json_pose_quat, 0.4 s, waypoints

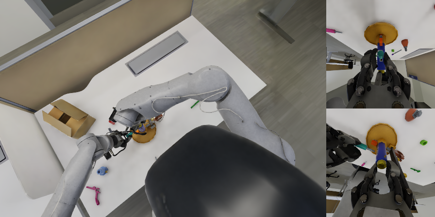R 401 17 188, 1 -1 -100, 49 -87 1, 25. L 399 104 136, 0 -50 -86, 100 0 0, 15. Camera 189 17 1007, 24 -18 -95, -61 -79 0
{"right": {"position": [0.401, 0.017, 0.188], "rotation": [0.004, 0.967, 0.253, 0.002], "gripper": 0.025}, "left": {"position": [0.399, 0.104, 0.136], "rotation": [0.183, 0.684, 0.682, -0.184], "gripper": 0.015}}

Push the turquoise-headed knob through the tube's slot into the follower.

{"right": {"rotation": [0.004, 0.968, 0.253, 0.001], "gripper": 0.007}, "left": {"position": [0.399, 0.096, 0.138], "rotation": [0.184, 0.684, 0.681, -0.185], "gripper": 0.000}}
